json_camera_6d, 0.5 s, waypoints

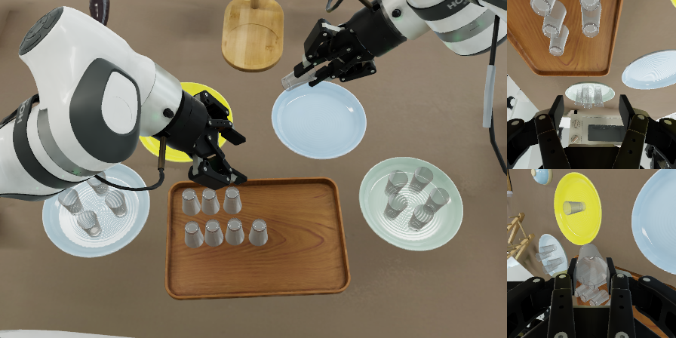R 88 -154 842, -70 39 61, 72 33 61, 33. L -21 -14 790, 60 39 70, -3 -87 50, 68. Camera 850, 2 -49 -87
{"right": {"position": [0.088, -0.154, 0.842], "rotation": [-0.034, -0.859, 0.511, 0.718, 0.334, 0.611], "gripper": 0.033}, "left": {"position": [-0.021, -0.014, 0.790], "rotation": [-0.801, 0.318, 0.507, -0.028, -0.866, 0.499], "gripper": 0.068}}

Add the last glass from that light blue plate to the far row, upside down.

{"right": {"position": [0.058, -0.117, 0.815], "rotation": [-0.018, -0.873, 0.487, 0.478, 0.421, 0.771], "gripper": 0.000}, "left": {"position": [-0.040, -0.088, 0.802], "rotation": [-0.565, 0.416, 0.712, -0.027, -0.872, 0.488], "gripper": 0.068}}
